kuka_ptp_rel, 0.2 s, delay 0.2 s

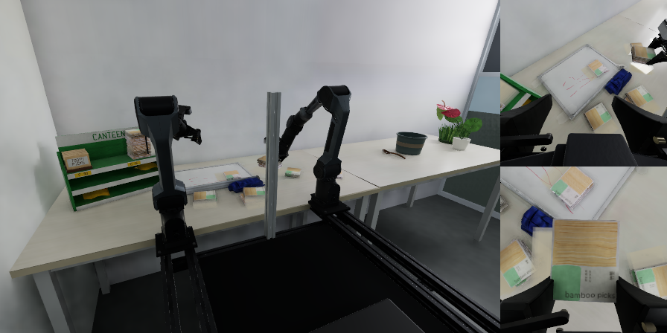R joints 6 85 -40 26 35 -52, 280 -215 102, 27 25 -93, 60 -80 -4, 69. L joints -2 70 -50 -44 45 64, 304 184 258, 56 -48 -68, -68 -73 -5, 99. Camera -714 328 519, 86 -36 -36, -38 -93 1

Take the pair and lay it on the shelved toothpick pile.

R: PTP_REL {A1 4.61, A2 1.58, A3 -3.75, A4 1.76, A5 4.93, A6 -8.97}
R: GRIP(58.2)
L: PTP_REL {A1 -5.47, A2 6.70, A3 -4.07, A4 -0.36, A5 4.66, A6 7.31}
L: GRIP(99.8)
